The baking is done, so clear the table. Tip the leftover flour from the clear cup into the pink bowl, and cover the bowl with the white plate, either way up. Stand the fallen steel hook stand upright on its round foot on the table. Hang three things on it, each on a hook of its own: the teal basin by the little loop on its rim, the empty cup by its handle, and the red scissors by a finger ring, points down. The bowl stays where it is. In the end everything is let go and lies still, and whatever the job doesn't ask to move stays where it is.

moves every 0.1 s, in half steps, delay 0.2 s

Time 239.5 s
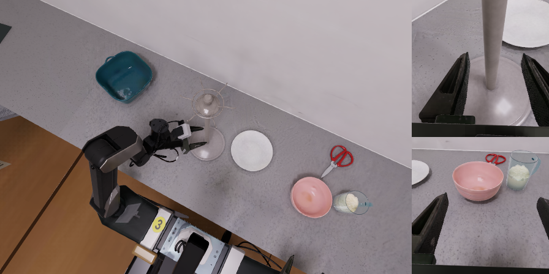C572 R575701216548512587588498452088 L496717322592532523524502403049

L447482503501498502509
L437484504499500503509
L444484509498496501505
L447484510500496500516
L446486504500500500516
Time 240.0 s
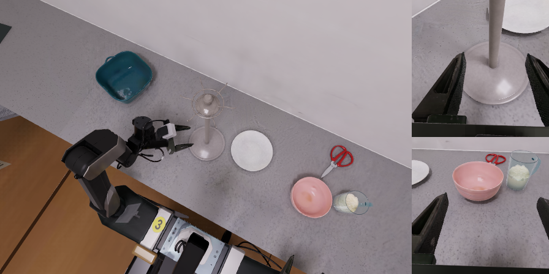C572 R575701216548512587588498452088 L483713322592533523523502403058

L445486507500496500509
L467490506
L473494505501498502515
L474494502501500502515
L472490506500498500509
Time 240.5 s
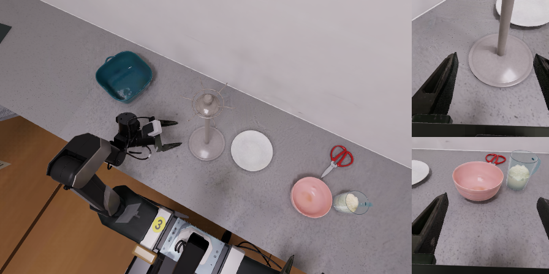C572 R575701216548512587588498452088 L473711322592533523524502403076

L478492505
L480494504
L483494502
L484494504
L484494504
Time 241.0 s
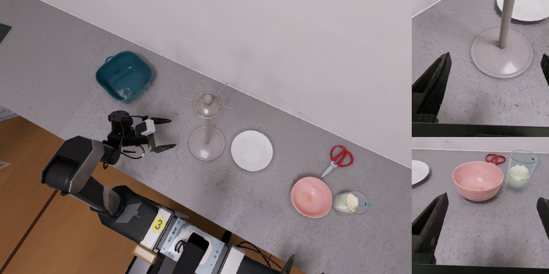C572 R575701216548512587588498452088 L468710323591533523524501403088

L486494503
L492496502
L496498502
hold
hold
